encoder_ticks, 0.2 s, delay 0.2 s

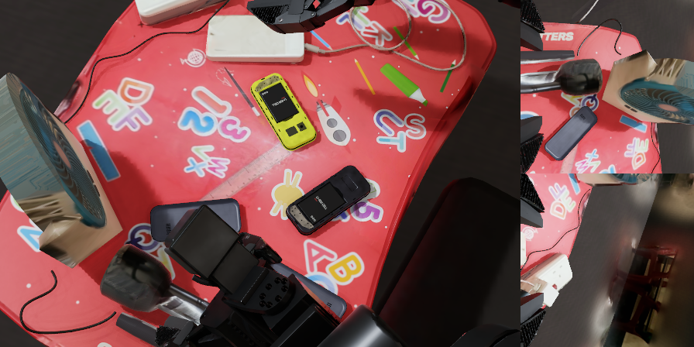R joints 20 -21 7 -124 -4 32 5, 452 -192 173, 85 25 -46, 36 -92 17, 74. L joints 29 8 -7 -144 19 71 20, 308 168 126, 60 -4 -80, -7 -100 0, 73. Camera 126 324 985, 20 -33 -92, -85 -52 0
2276,1812,2126,634,2003,2413,2109,74,2376,2135,1972,406,2268,2859,2271,73

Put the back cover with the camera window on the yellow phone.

2315,1749,2163,664,2041,2290,2101,65,2338,2064,1942,433,2351,2971,2409,64
